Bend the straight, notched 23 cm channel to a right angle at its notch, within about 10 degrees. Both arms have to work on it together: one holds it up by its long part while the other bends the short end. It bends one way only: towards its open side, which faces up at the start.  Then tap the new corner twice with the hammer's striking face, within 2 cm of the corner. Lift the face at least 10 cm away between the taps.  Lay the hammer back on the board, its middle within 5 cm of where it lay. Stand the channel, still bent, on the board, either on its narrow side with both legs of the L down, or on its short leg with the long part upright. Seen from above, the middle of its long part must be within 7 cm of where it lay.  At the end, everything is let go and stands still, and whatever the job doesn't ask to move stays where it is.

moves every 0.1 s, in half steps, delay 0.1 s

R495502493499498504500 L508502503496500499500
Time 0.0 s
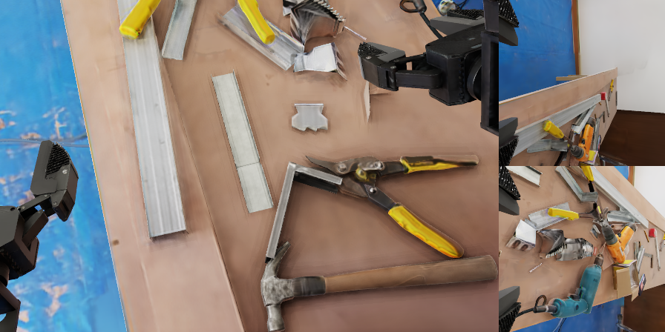C565 R545627354468558575592499539083e617632276 L434628318485528595599499516082e453655199

R490502487499496508500 L513504506492500499500
R478504467498490516494e523510465 L533500512484500496493
R470506454497486522494e525518449 L544502518476498495493
R469510445497484526490 L555500525473500494488e421458611
R463510441496482530492 L561512524463498493491e396440601
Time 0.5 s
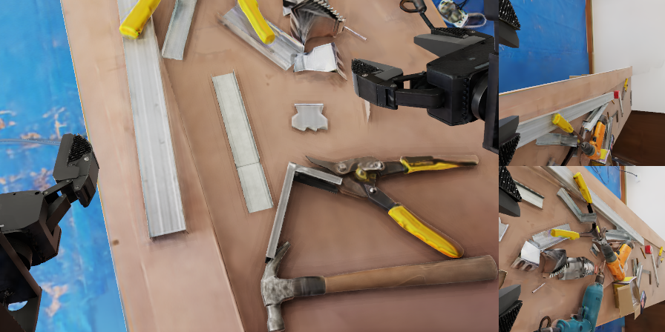C565 R540628346454554571587512548078e619635269 L440630320485539591599498517077e449653212

R469510443496484528490 L581514527457498492488e357416586
R472508450499486526493e493534429 L587522526453498492492e309372573
R479506463499490520495e510516441 L573540516448496493495e316358560
R481508461498490518493 L557560508452494500493e357354560
R476506456497488520494 L554546515467498504495
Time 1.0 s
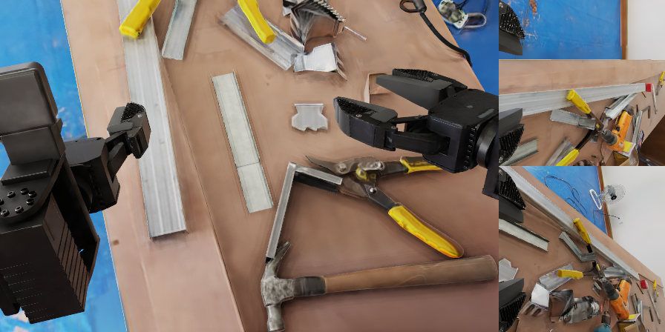C565 R531630334434542562575531559067e615645252 L457632327488560579598495519064e423635226

R477508459495488520500 L556524520482502502500
R477506461497488520493e504506438 L555518523486500500495
R475508458497488522494e513500429 L559520524484498500500e495422568
R476510454496488518500 L555518523486500500500e506432563
R476508456495488520493 L555516525488502500495
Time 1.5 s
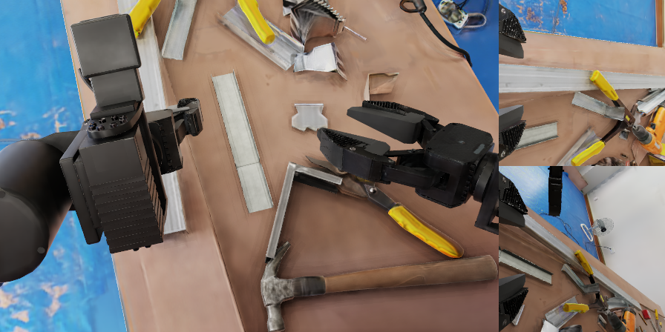C565 R524631323420530552560546566058e612649237 L472639332488574566598497521058e415614242

R473506458497486522494 L561520524488500500500
R475508460497488520500e514488439 L560518522488500498500e533460557
R473508458497488520493e524482443 L557518524488500500495
R472512452495486520494 L555518525488498500500
R474510456496488518500 L558518520488500498500
